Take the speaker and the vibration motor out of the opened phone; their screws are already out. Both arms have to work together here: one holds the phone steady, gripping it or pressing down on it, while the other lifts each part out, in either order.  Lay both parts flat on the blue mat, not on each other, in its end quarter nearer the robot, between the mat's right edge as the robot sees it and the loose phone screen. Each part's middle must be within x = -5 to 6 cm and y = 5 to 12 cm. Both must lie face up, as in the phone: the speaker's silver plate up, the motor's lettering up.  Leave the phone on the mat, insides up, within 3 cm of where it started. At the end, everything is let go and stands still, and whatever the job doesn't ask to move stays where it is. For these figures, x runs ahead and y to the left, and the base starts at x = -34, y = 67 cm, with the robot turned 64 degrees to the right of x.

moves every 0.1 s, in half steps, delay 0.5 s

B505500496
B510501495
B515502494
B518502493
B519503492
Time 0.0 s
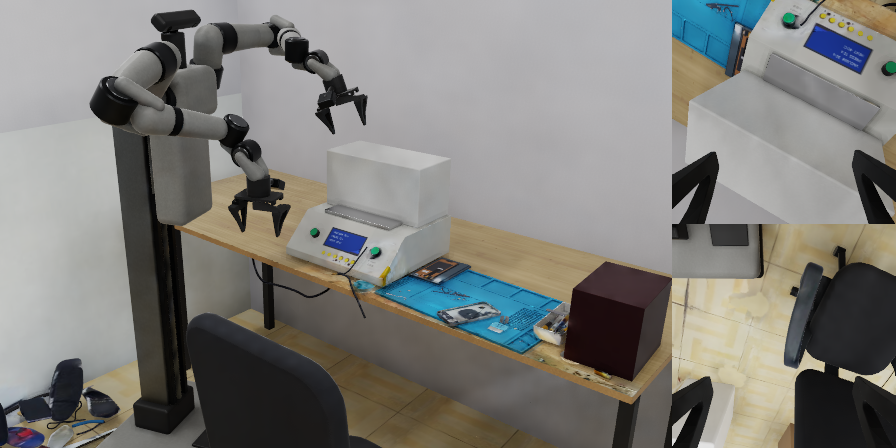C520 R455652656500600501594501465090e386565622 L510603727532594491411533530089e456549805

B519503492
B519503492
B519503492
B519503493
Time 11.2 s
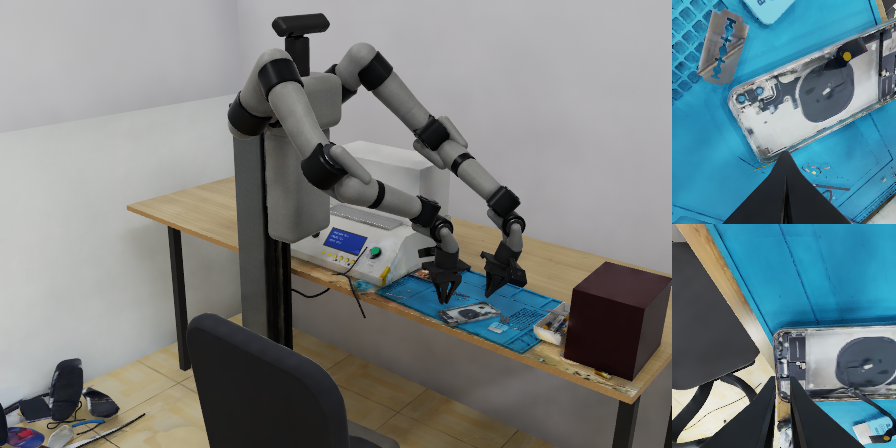C520 R566694644498600499593502536009e495597612 L595695656463593496408463486000e563602708

R505504506502496499500 L494510499
R502506506 L496506498
R502504503
R502502503
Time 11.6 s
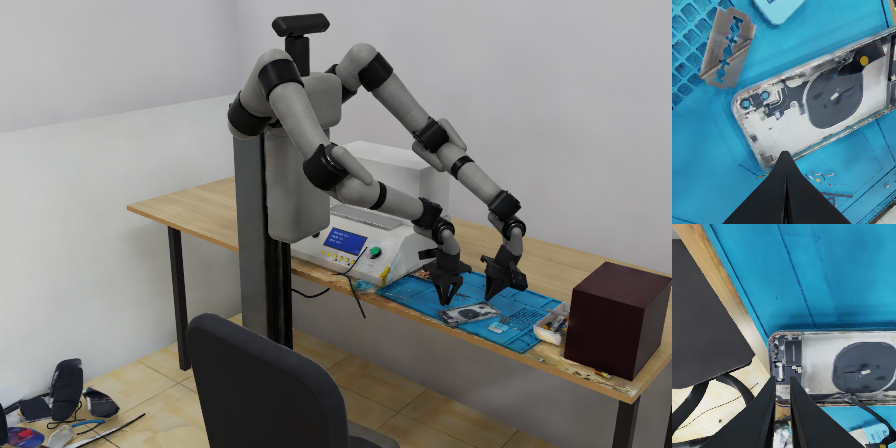C520 R567695644499600499592502538009e496598613 L595698656462592496409462485000e562603706

R504500502
R504500502
hold
hold
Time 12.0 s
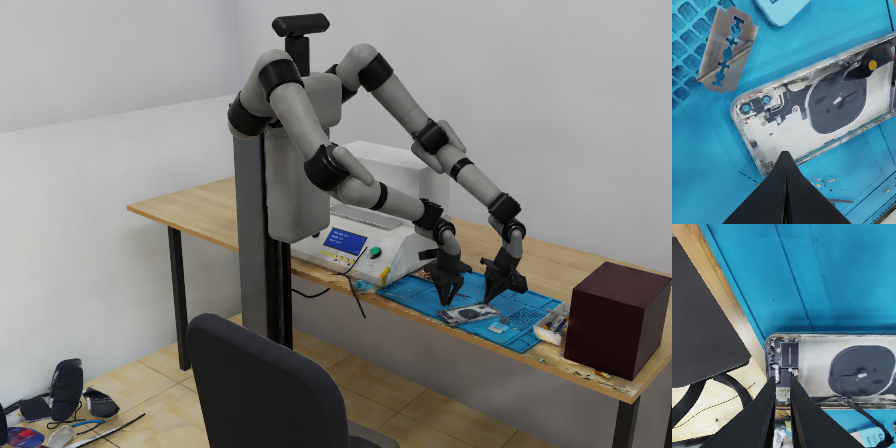C520 R567695645499600499592502540009e496598613 L595699656462592495409461484000e562604705

hold
hold
hold
R499512506 L497508500
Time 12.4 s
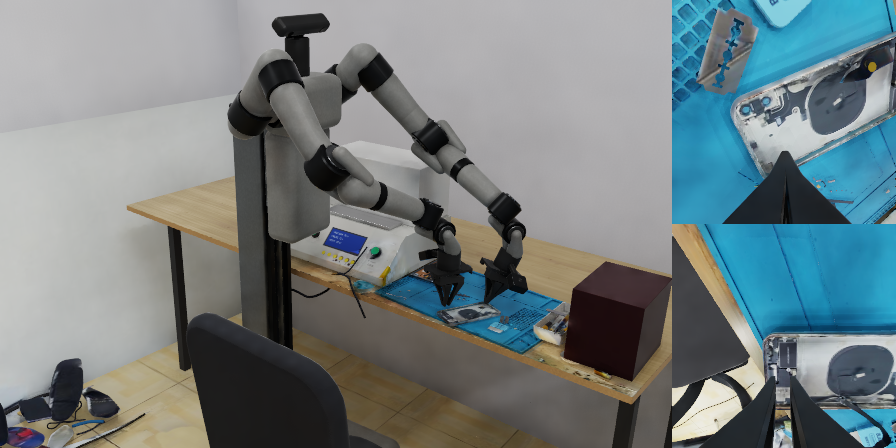C520 R568695645499600499592501540009e496598614 L595699656461592495409461484000e562604705

R497522510 L498516497
R496528515 L496520498
R496528515 L496518498
R497522510 L497516500
R496518505 L497518502
R497514502 L497512502
R496512501 L495512506
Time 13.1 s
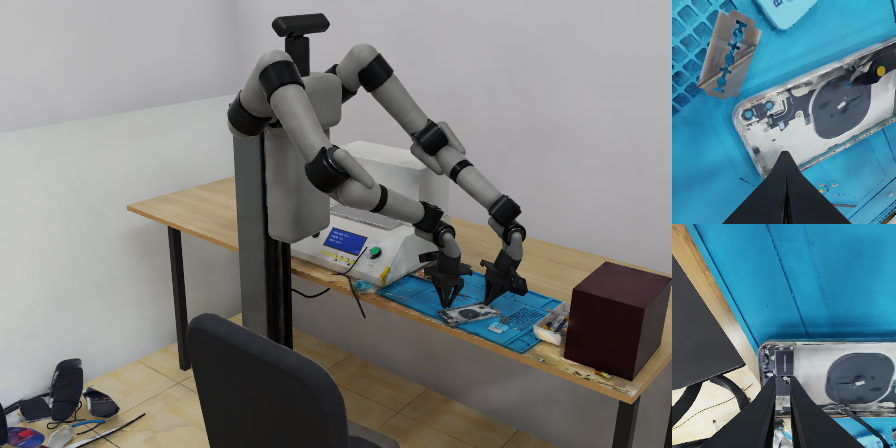C520 R568698646500600499592501540009e497600615 L594701656461592495409461484000e561605703

R497508502 L495512506
R497508502 L495510506
R506508505 L495510506
R516508511 L495512506
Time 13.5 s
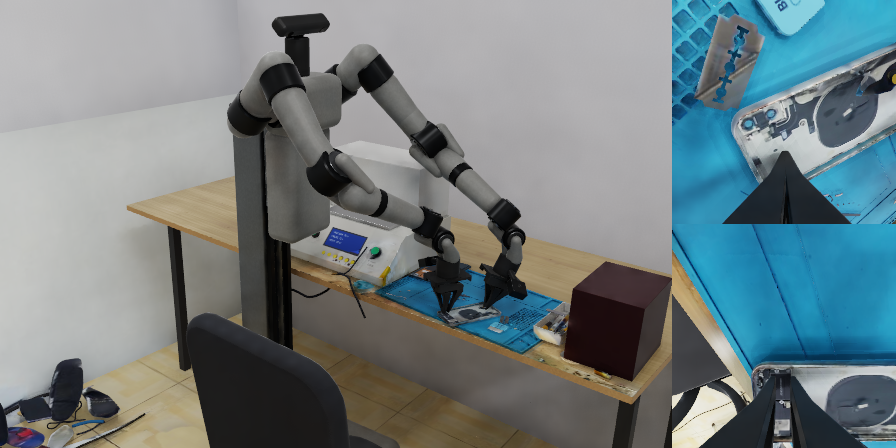C520 R568702647500600499592501539009e498602617 L594702655461592494409460484000e560605702

R515508506 L495510506
R510508500 L495510506
R502502496 L495510506
R495498496 L495510506
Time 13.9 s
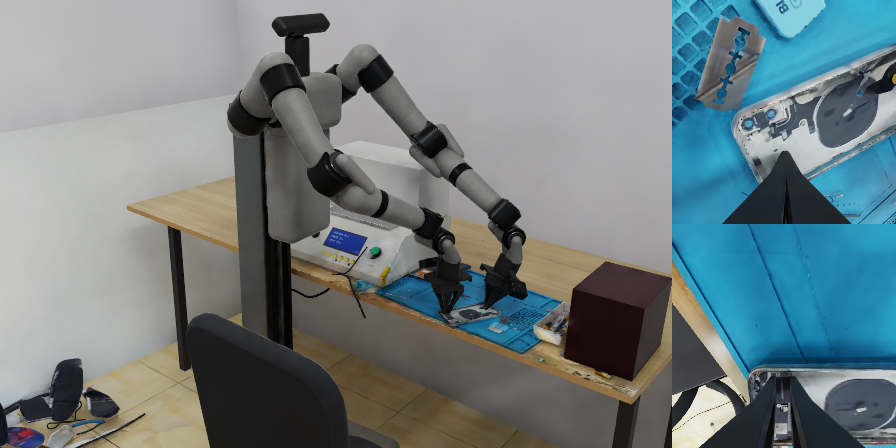C520 R569702647500600499592500540009e499603618 L594702655461592494409460484000e560605702

R493492498 L495510506
R493488498 L495510506
R494490495 L495510506
R494496492501502504520 L495510506
